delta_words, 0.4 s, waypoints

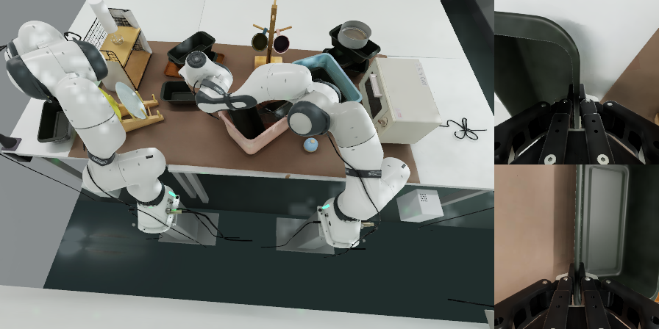R -229 901 759, -18 95 25, -5 -27 96, 8. L -852 904 699, -19 90 -38, 94 29 20, 8. Camera 951, 1 91 42, 100 -1 0

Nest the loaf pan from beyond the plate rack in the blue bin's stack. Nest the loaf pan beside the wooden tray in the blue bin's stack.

R left 4 up 19 away 2 tipaway 1 close 8 L right 6 up 51 near 1 tipnear 1 cw 1 close 8
